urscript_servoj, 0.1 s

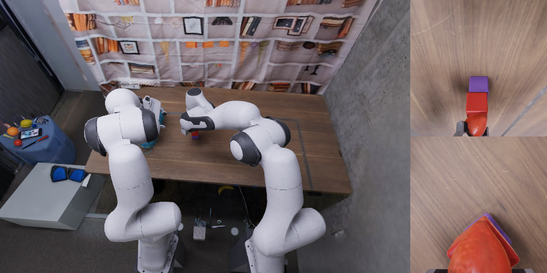R joints 23 42 13 -92 -11 132 29, 582 125 109, -1 -1 -100, 82 -57 -1, 34. L joints 13 28 6 -110 -56 108 2, 581 302 168, 6 -78 -62, 100 8 0, 77. Camera -170 44 1137, 56 2 -83, 6 -100 2
servoj([0.3929, 0.7368, 0.2188, -1.5983, -0.1941, 2.2967, 0.5052]) # right
rq_move(143) # right
servoj([0.2349, 0.4874, 0.0962, -1.9230, -0.9754, 1.8863, 0.0385]) # left
rq_move(4) # left

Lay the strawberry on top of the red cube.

rq_move(57) # right
rq_move(1) # left
